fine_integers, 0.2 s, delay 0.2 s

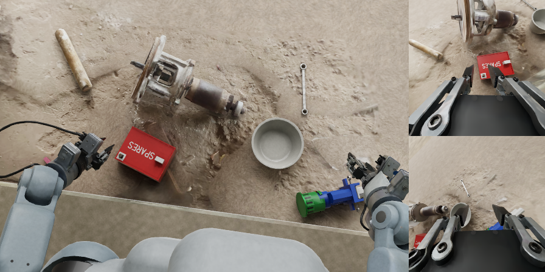R 364 -351 262, 60 7 -80, -30 -90 -30, 59. L 324 358 212, 55 -28 -79, -48 -88 -2, 32. Camera 100 44 1551, 21 3 -98, 14 -99 0
36447,-35132,26227,-27431,5779,-8948,5856,32441,35807,21243,27481,-7109,9587,3198

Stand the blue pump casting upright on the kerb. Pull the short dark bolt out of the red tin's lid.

33257,-36972,22324,-26633,11162,-4183,5767,27503,37320,15375,27643,-8661,7310,3189
